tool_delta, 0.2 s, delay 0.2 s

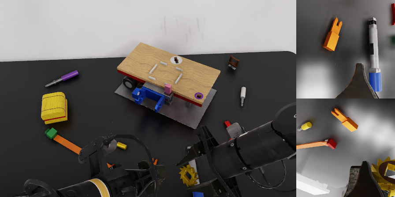R 65 475 183, -67 75 -1, 37 32 -87, 43. L -10 474 181, 60 64 48, 71 -71 4, 54. Camera 567, -2 78 62, 100 3 0

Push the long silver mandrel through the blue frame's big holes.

R516509466509523466457 L469500497504487540487
